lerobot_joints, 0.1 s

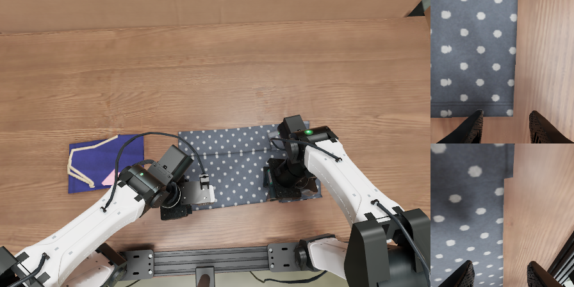R joints 9 86 48 -67 -23 96, 166 -161 67, -26 32 -91, -97 -5 26, 39. L joints -41 79 44 -47 17 42, 148 55 67, -9 -33 -94, -99 -7 12, 38. Camera 68 -11 828, 30 -2 -95, -5 -100 0
{"right_j1.pos": 9.3, "right_j2.pos": 86.0, "right_j3.pos": 48.2, "right_j4.pos": -67.5, "right_j5.pos": -23.2, "right_j6.pos": 95.6, "right_grip.pos": 42, "left_j1.pos": -41.3, "left_j2.pos": 78.9, "left_j3.pos": 43.8, "left_j4.pos": -46.6, "left_j5.pos": 16.8, "left_j6.pos": 42.4, "left_grip.pos": 41}

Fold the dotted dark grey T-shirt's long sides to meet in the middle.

{"right_j1.pos": 9.2, "right_j2.pos": 86.3, "right_j3.pos": 48.1, "right_j4.pos": -67.6, "right_j5.pos": -23.3, "right_j6.pos": 95.3, "right_grip.pos": 43, "left_j1.pos": -41.1, "left_j2.pos": 79.6, "left_j3.pos": 43.9, "left_j4.pos": -47.2, "left_j5.pos": 17.4, "left_j6.pos": 42.9, "left_grip.pos": 43}
